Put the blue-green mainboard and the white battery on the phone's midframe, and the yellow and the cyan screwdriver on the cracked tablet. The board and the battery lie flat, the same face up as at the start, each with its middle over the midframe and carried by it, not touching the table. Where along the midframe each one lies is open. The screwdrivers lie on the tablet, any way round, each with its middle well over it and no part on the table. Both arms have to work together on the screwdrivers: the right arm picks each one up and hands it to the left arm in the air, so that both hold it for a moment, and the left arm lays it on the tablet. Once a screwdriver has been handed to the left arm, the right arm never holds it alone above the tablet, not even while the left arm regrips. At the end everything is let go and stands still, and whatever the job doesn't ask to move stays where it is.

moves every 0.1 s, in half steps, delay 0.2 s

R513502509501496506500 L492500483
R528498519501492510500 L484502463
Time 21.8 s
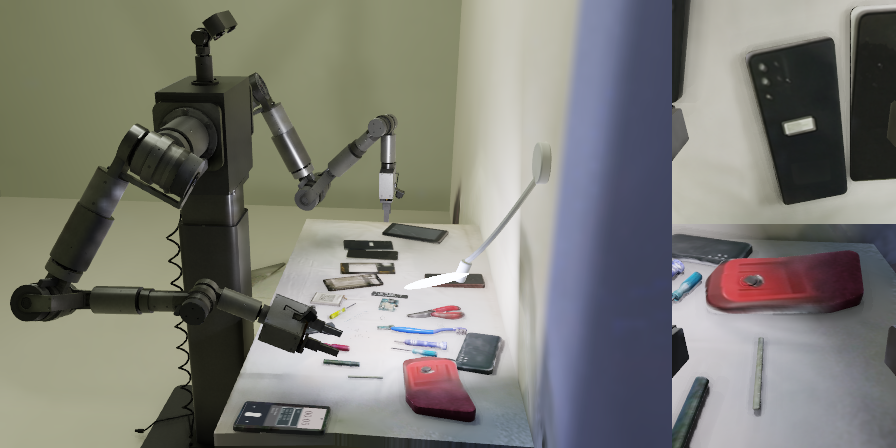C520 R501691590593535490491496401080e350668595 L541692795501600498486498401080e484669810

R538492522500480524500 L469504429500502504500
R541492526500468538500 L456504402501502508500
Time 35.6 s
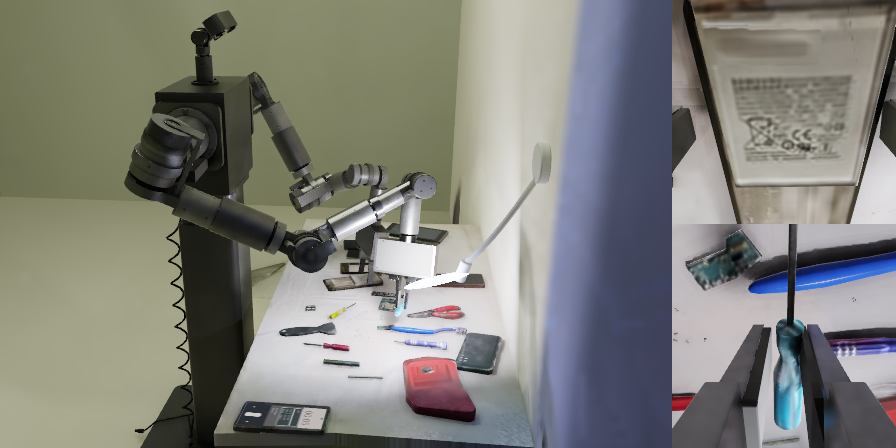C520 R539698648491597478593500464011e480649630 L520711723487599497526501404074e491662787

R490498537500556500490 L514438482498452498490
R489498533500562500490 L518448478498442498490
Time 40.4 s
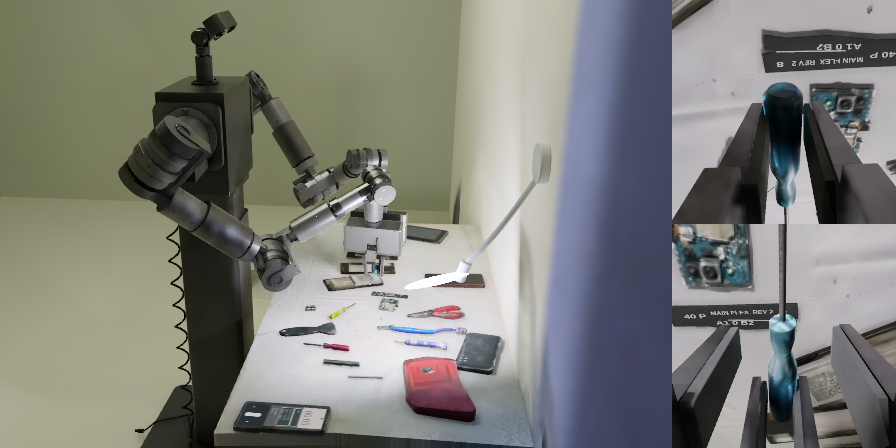C520 R525695691504597525402499521036e458663647 L528698700497599487598500478013e495654775

R414518424482530506500 L519502566
R404532423475548511500e450546467 L527502592
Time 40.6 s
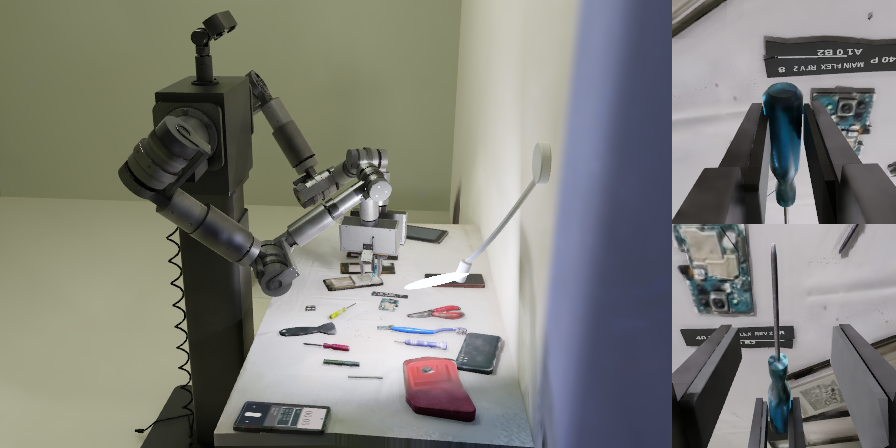C520 R518693683505598521403500525036e455667644 L528698703497599487597500478013e495655777

R409548439477544512500e452542465 L535506611500496500490
R426564441477536510500 L540506619500492500490e496522581
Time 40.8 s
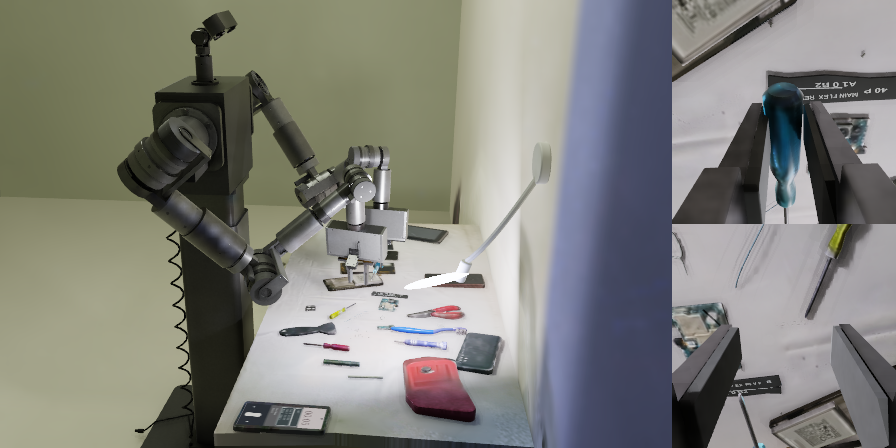C520 R508696675504599511410499544036e450671641 L530697713497599487597500477013e496656784

R457558468489520507500 L545508622502490500490e492520577
R483548492 L544508618500488500490
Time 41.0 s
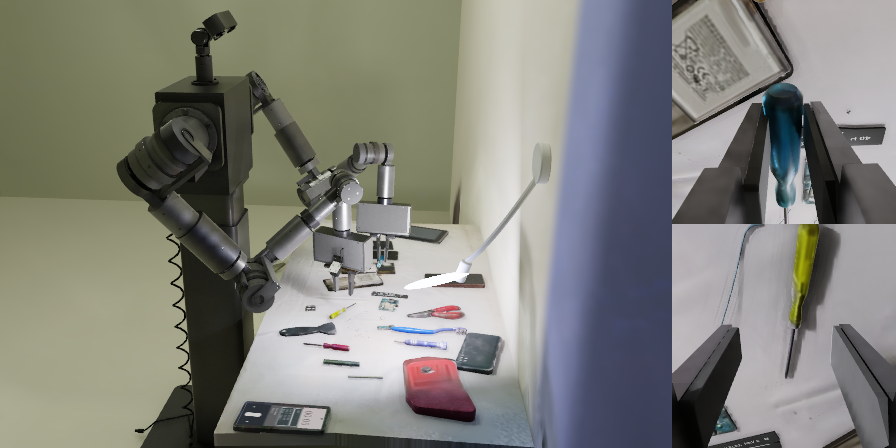C520 R499704668500600501418499557036e444676638 L536698728497599486598500480013e496659794

R494526499 L544506618500486500490
R496508498e506504479 L544506620502486500490
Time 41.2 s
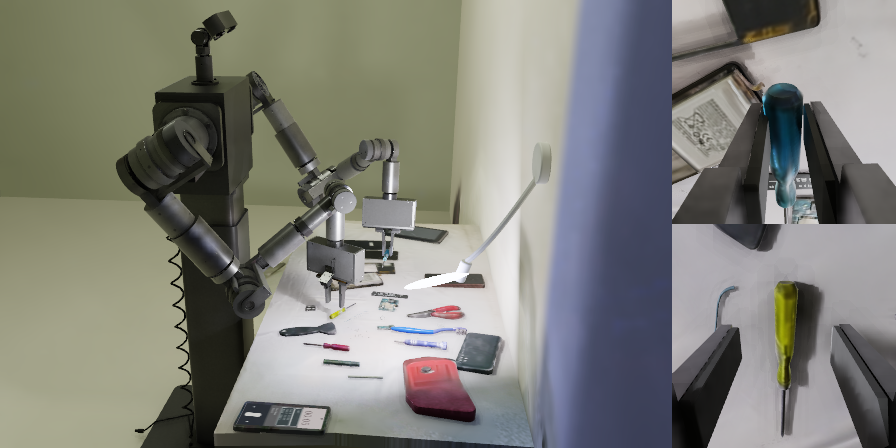C520 R499708667500600501418499558036e442677637 L539699737498599486599500483013e495660800

Re514502476 L544506620502486498490
R503500494 L544506620500486500490e488502564
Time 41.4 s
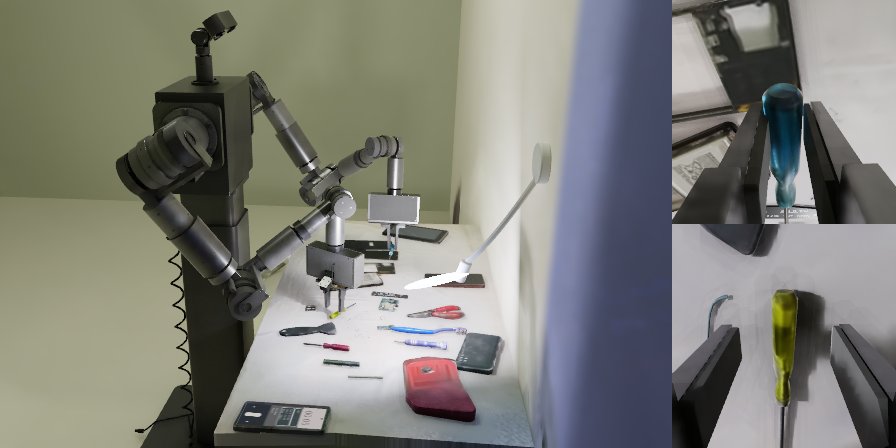C520 R498709668499600502418498558036e441678636 L544699749498599486599500488013e495660809

L544506620500488500490e490498557
L544506616500486500490
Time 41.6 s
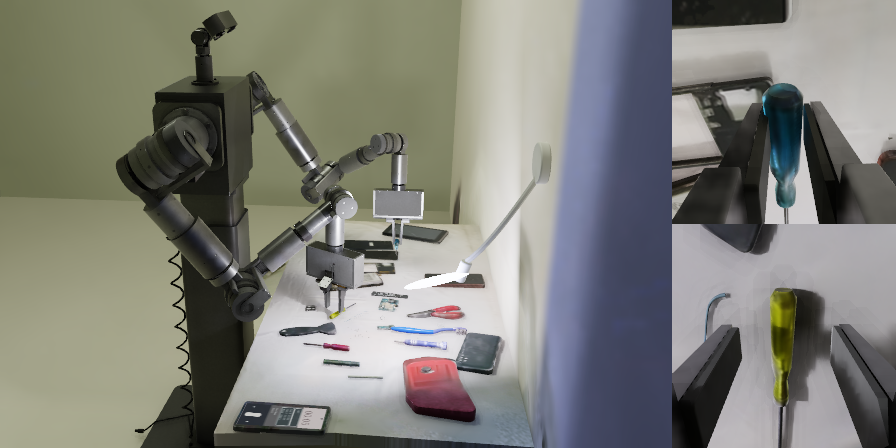C520 R498709667499600501418499558036e442678634 L550699765500599486600499493013e493660817

L544506620502486500490
Re511500485 L544504620502486500490
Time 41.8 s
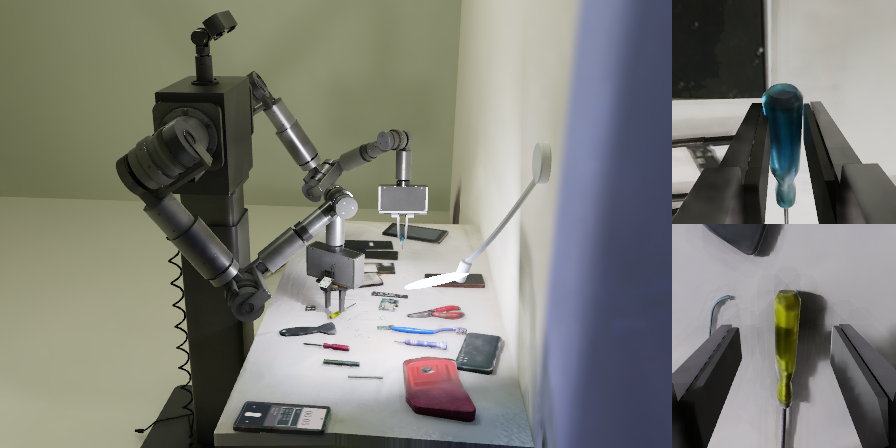C520 R498709667499600501418499558036e442678634 L553700774500599486600500497013e493659822

Re510500483 L544504620502486500490
R502500496 L544504620500486500490
